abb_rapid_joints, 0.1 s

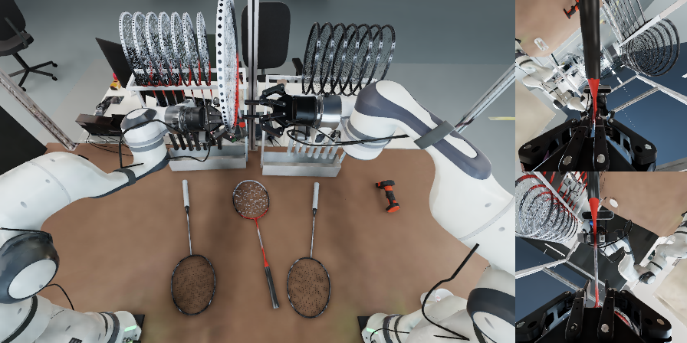R joints 33 0 2 -93 92 126 52, 471 22 735, 1 100 0, -83 0 -56, 35. L joints -14 8 -10 -98 -102 102 -37, 529 51 655, -12 -98 17, 83 0 55, 7. Camera 6 8 1116, 58 -2 -81, 1 -100 3
T_ROB_R: MoveAbsJ [33.0,-0.1,2.0,-93.0,92.2,126.2,52.2], vmax, fine, tool0;
T_ROB_R: g_MoveTo 34.5;
T_ROB_L: MoveAbsJ [-14.0,8.4,-10.4,-97.8,-101.9,102.4,-37.0], vmax, fine, tool0;
T_ROB_L: g_MoveTo 7.4;

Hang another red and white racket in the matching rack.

T_ROB_R: MoveAbsJ [34.0,3.2,2.8,-88.9,91.5,128.0,53.3], vmax, fine, tool0;
T_ROB_R: g_MoveTo 33.9;
T_ROB_L: g_MoveTo 0.0;
